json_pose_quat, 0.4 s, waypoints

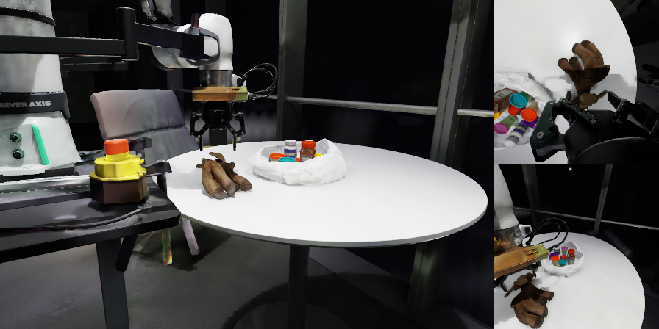R 408 84 99, 0 0 -100, -94 35 0, 84. Camera 95 -754 296, 42 87 -26, 90 -43 0
{"arm": {"position": [0.408, 0.084, 0.099], "rotation": [0.001, -0.568, 0.823, 0.001], "gripper": 0.084}}

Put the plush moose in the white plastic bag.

{"arm": {"position": [0.414, 0.084, 0.045], "rotation": [-0.001, -0.567, 0.824, 0.000]}}
